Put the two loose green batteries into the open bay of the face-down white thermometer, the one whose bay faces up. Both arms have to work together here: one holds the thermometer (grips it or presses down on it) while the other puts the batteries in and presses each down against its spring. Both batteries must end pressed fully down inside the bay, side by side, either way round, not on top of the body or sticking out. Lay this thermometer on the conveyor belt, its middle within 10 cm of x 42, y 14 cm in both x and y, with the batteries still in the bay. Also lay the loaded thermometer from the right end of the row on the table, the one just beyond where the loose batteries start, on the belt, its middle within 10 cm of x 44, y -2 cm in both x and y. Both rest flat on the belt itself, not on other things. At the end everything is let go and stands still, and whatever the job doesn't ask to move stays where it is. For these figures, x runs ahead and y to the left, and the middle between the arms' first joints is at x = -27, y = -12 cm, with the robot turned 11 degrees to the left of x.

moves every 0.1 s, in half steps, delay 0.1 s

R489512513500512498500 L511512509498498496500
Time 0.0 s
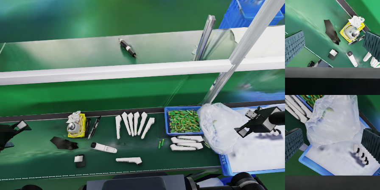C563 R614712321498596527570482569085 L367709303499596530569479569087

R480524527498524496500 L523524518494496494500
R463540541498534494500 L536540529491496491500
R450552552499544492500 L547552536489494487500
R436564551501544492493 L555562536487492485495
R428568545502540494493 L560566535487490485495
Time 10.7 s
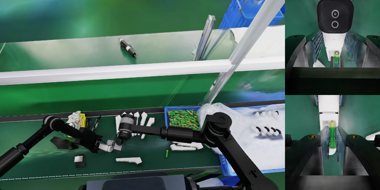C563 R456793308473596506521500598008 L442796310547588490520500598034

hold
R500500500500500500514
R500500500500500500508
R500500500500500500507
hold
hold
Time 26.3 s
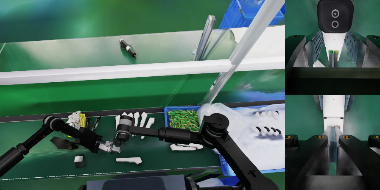C563 R453794307473596505520500598000 L442796310547588490520500598034

R500504500
R500504500
R500500500
hold
R500498500
R502498500
R502498502
R504478500500498498514
R508460499500494498507
R522440504500488494511
R535424509499484490505
R560446527501476484511 L500478500
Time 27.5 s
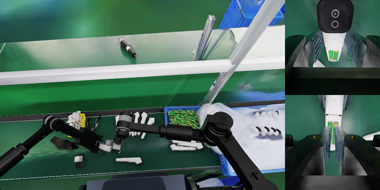C563 R457785307476597503513500599007 L442796310547588491520500598034

R585472545504470480510 L500456502
R595486549502472478513 L501432512500496500490
R592490551502472478509 L502416522500492500490
R590494551506466476513 L503444560502482500490
R591496549508462475510 L507478595502472498490
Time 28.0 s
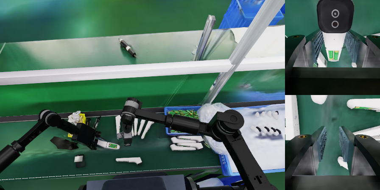C563 R479779317495600501483498598021 L442782314547588493515501599034

R577498542510462475514 L508494603500470498490
R565500537514462475510 L510500603500468498490
R552504530516458475512 L510500607502462498490
R540506523518458477508 L508500607502456496490
R531506516520458477510 L508500601504452494490
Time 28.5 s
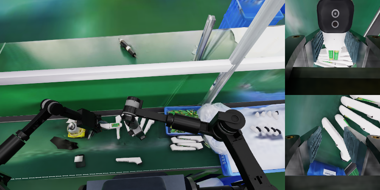C563 R498778329515598516447495584037 L444781341548587509481500598034

R523506514520458479508 L507502595504450494490
R519508509520458479510 L507502591504450494490
R519508509520458479508 L507500587504452494490
R515508509517462481509 L507502587504452496490
R515508509517466481507 L509504591504452496490
